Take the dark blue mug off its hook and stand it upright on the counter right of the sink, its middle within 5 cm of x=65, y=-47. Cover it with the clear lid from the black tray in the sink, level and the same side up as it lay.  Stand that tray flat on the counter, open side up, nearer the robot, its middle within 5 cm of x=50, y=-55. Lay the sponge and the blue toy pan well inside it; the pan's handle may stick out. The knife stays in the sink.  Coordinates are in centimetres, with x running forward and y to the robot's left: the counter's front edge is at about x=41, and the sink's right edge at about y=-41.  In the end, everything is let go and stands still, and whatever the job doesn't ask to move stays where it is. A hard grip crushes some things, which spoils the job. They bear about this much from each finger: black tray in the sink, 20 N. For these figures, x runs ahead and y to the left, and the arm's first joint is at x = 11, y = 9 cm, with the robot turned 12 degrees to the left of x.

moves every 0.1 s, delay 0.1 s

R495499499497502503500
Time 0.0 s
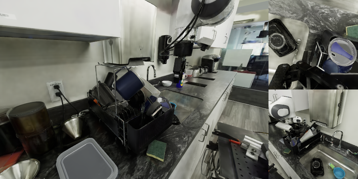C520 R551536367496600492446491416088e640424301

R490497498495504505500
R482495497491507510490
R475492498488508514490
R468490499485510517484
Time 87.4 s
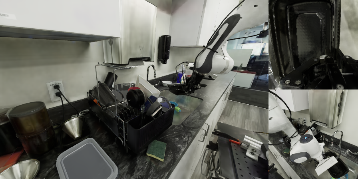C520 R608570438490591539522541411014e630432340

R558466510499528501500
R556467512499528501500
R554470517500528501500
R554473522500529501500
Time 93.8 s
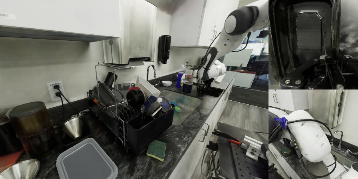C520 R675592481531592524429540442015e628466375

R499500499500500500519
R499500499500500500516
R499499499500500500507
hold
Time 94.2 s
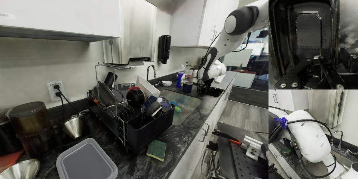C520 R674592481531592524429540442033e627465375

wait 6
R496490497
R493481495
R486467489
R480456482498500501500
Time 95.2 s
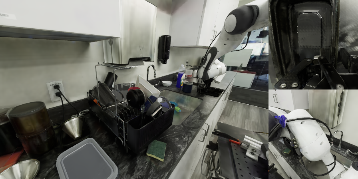C520 R673589481532591525429541443033e626462373

R466452464495500505517
R453453447492499508517
R441457430489498511534
R433460418488498513525
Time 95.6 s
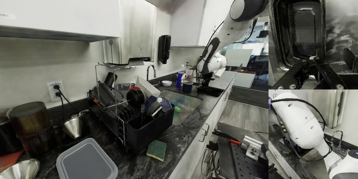C520 R660575470526594521427533441058e624449361

R429464411488497513530
R428467409489496511520
R429471407491497508517
R431473407492497505508
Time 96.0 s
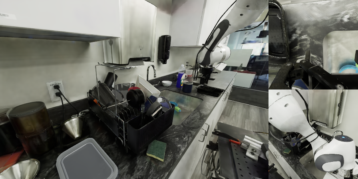C520 R641569449516598513426521437082e624436346

R434476407494497501506
R438478408496497499500
R441478409497498497500
R442478411498498496500
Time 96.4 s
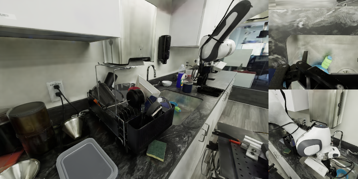C520 R620565423515599508427517434089e627428328

R443478413499498496500
R444477416500498495500
R445480419500498495500
R446482421501497495500
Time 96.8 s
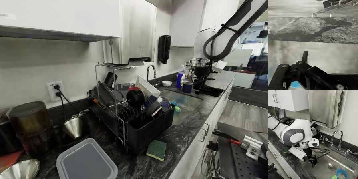C520 R599562396518598505429516431089e632424312

R446488425503496496500
R445493426504496497500
R443500428504496498500
R442506430505495499500
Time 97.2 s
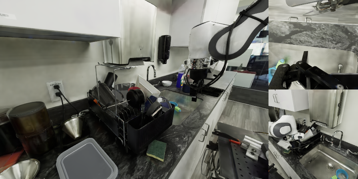C520 R579562369520598509434520428089e635424302

R441513434506494500500
R438519437507493502500
R436526440508492503500
R434533441508491504500
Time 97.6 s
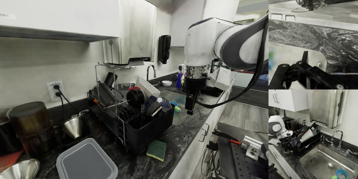C520 R564567351518597516439524425089e630424300

R433538443509490504500
R430540444508490504500
R432538451507490506500
R433536457505490508500
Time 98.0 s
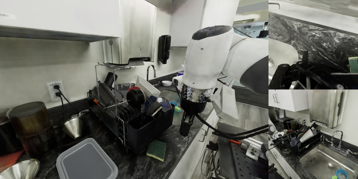C520 R547578331509595529447529421089e616426306

R444531473503490512500
R453526485501490516500
R464520497500490518500
R472515505500491519500
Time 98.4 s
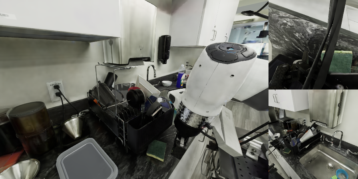C520 R537585325494595531451525416089e606428312

R476511509500491518500
R477509510500492519500
R477507509499492517500
R476507508499493516500
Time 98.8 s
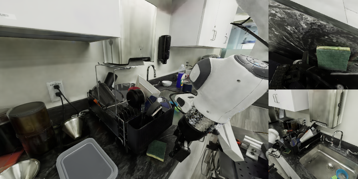C520 R536588326475592530456517412089e602430316

R478504507499496511500
R479502506499498507500e488506505
R480500505499499504500
R481499505500499503500
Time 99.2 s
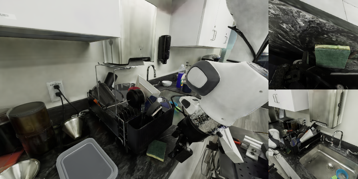C520 R535590327468590529457513411089e600431318

R482498504500499503500
R483499505500499503500
R486499504
R491501503
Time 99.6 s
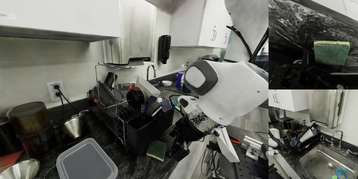C520 R531589328465589529457512410089e598432318

R496501501
hold
hold
hold
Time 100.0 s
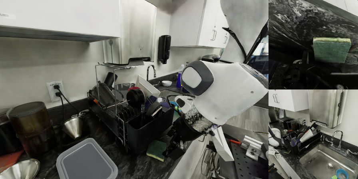C520 R530589328465589528457512410089e597432318

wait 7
R499502501499499502500
R497506502497499505500
R495509503495498507500
R492513503494499508500
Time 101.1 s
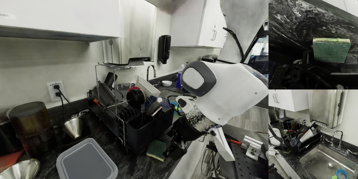C520 R530590328461588526459509409089e597433319

R489517503494499506500
R486520503495500505500
R487517502497501503500
R487517501498501503500e488515529
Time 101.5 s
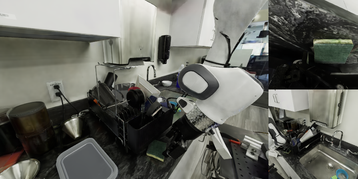C520 R529593330456587521460502409089e595435323

R487516500e491515530
R488515501
R489515504
R489514504
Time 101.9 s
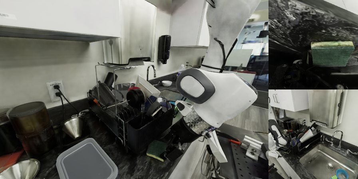C520 R528596330455587521458500409089e593438329

R488514503e494515527
R489512502e496514527
R491510502
R493508502
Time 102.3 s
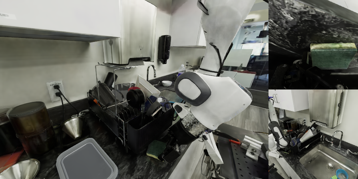C520 R526598330455587520459500409089e592440333

R493506501
R493504500
R495503500
R498502501
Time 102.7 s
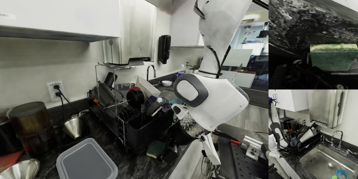C520 R525599330454587521459500409089e592441335

R500501501
R500500501
hold
hold
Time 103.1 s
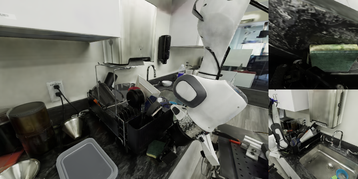C520 R525600331455587521459501409089e591442336

hold
hold
R501499500499500501460
R501499500499500501460
R501499500499500501460
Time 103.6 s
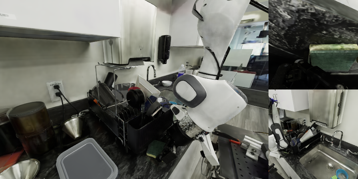C520 R524600331455587521459500409075e592442336

R501500500499500501460
R501500500499500500460
R501500500499500500460
R501500499499500500460
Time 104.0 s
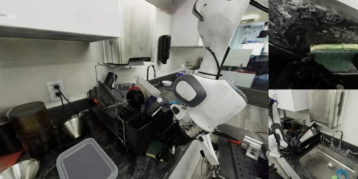C520 R524600331454587521459500409067e592442336

hold
hold
hold
hold
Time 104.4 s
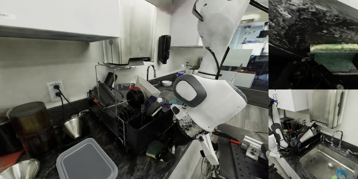C520 R524600331454586520459500409067e592442336

R506499492499501500490
R511498485499502499490
R516496478499503499490
R520495474499504499490
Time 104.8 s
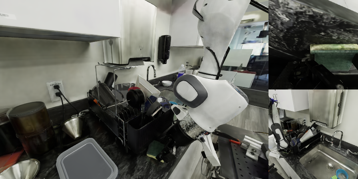C520 R525600328454587519458498409067e592441336

R520491472501505497490e508487481
R519489473504505495490e508484474
R513486479508505492490
R507483488512503490490
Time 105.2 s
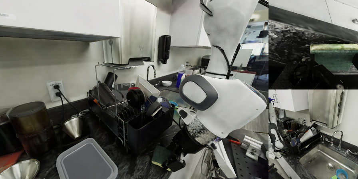C520 R530598318461590520453500412067e593439331

R501480494514502489490
R499479498515501488490
R500479500516501487490
R502479501516501487490
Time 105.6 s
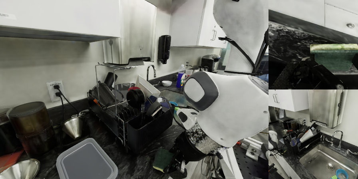C520 R529595315471591529451512414067e593436324

R503480500515501486490
R503480499514501486490
R503485500511500490490
R502489502508499494490
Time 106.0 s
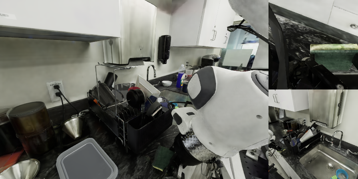C520 R529590313483590539451527417067e594434318

R502493505506499496490
R502496506505499496490
R502496506504499497490
R502496505504499497490
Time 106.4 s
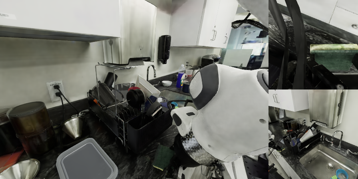C520 R529589314485590542451530418067e595433316

R501496503503499498490
R500496501
R499497500
R499498500
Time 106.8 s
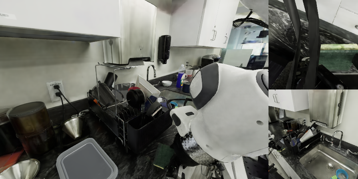C520 R529589314486589544453532418067e595433315

hold
hold
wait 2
R506498505498503497490
R511496509496505494490
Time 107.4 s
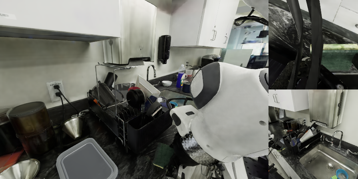C520 R529588314486589544452533418067e596433315

R517492515494508491490
R521488520493509490490
R525487521492510490490
R527486520492510490490
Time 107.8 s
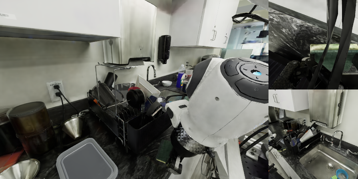C520 R534586319501592539448534422067e599431314

R529485521491510490490
R530484522491510489490
R534482529492510490490
R538480535492511490490
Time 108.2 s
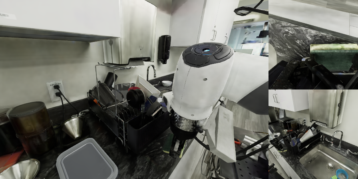C520 R543581326518595527442532425067e607428311

R547476547492511493490
R554472557492510496490
R560468569493508501490
R565465576495507506490
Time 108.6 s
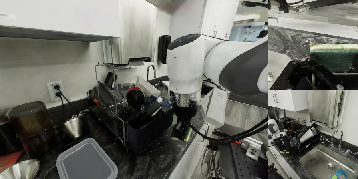C520 R556575341525596513436527428067e617425305

R568465578496506509490
R569467577497505511490
R570473575497504512490
R570478573497504513490
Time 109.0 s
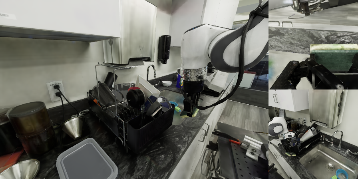C520 R574566361518598507431518430067e628424298

R572485571498504513490
R573490570498504512490
R574495569499504512490
R575498569500503511490
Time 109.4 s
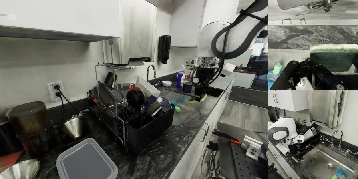C520 R598561384504600502426504433067e637424298

R576501571500503510490
R577505573500503509490
R579509575500503509490
R581512577500503508490
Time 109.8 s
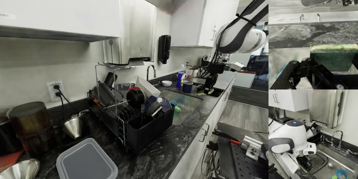C520 R616559399491600502425495435067e639424305

R583514579500503506490
R584516579499502504490
R583518579499502501490
R583520580499501499490
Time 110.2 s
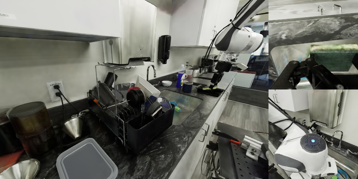C520 R639560423480598506423488437067e635427325

R581523581499501497490
R579525581500500495490
R576528582501500493490
R572531582501500492490
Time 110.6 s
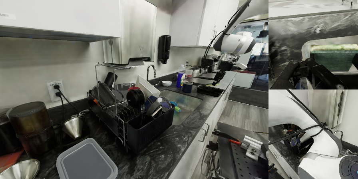C520 R657562442482598509423492437067e632434343

R569533582502500491490
R567534582503500490490
R561533575503501490490e509563564
R556531568503501491490e510562556
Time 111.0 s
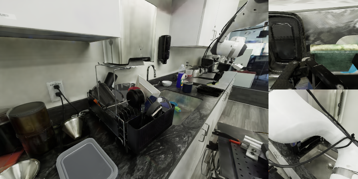C520 R673567464490598514423501437067e633446360

R546527554502501493490
R540523542500500494490
R531518525499500495490
R525514514499501497490
